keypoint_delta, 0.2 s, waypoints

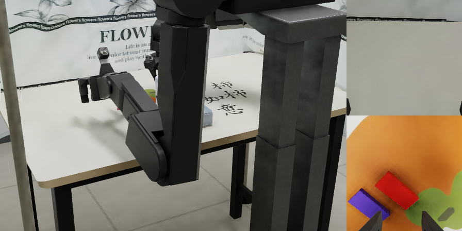R -29 557 1479, -4 100 -5, -88 -1 47, 35. L -215 524 1368, -46 35 81, 87 2 49, 99. Camera 601, 0 41 91, 100 0 0

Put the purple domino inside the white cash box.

R511503500499499490500500509
